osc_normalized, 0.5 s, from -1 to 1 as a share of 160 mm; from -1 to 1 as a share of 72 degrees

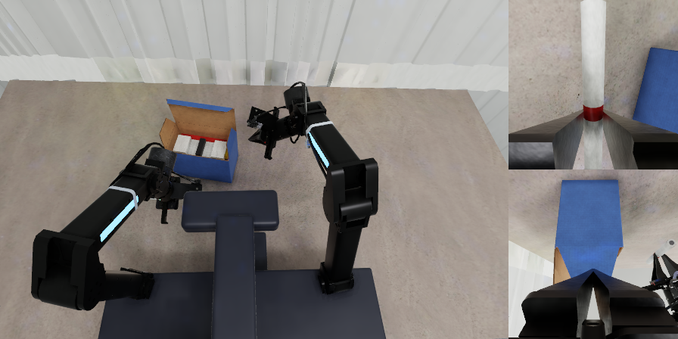R 416 -46 215, 16 74 -65, -98 20 0, 0. L 273 194 128, 25 -3 -97, 97 -5 26, 18. Camera -97 -32 945, 49 -2 -87, -2 -100 1

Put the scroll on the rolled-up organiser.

[0.000, 0.000, 0.000, 0.000, 0.000, 0.000, 1.00, 0.343, -0.172, 0.205, -0.004, -0.088, -0.059, 1.00]
